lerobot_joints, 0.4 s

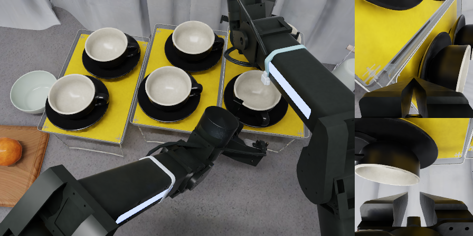R joints 12 144 126 -23 36 21, 649 -220 228, 70 -44 -56, 47 88 -10, 19. L joints -41 127 77 17 -5 90, 429 -135 149, 63 -51 -58, 44 -38 81, 0. Camera 149 -9 752, 43 1 -90, -2 -100 -2
{"right_j1.pos": 12.3, "right_j2.pos": 144.4, "right_j3.pos": 126.2, "right_j4.pos": -22.9, "right_j5.pos": 36.0, "right_j6.pos": 21.4, "right_grip.pos": 22, "left_j1.pos": -40.9, "left_j2.pos": 126.6, "left_j3.pos": 76.9, "left_j4.pos": 16.7, "left_j5.pos": -5.1, "left_j6.pos": 89.8, "left_grip.pos": 0}

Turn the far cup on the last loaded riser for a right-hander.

{"right_j1.pos": 12.6, "right_j2.pos": 144.9, "right_j3.pos": 126.4, "right_j4.pos": -24.0, "right_j5.pos": 35.2, "right_j6.pos": 22.1, "right_grip.pos": 22, "left_j1.pos": -41.1, "left_j2.pos": 126.9, "left_j3.pos": 77.2, "left_j4.pos": 14.9, "left_j5.pos": -4.9, "left_j6.pos": 89.6, "left_grip.pos": 0}
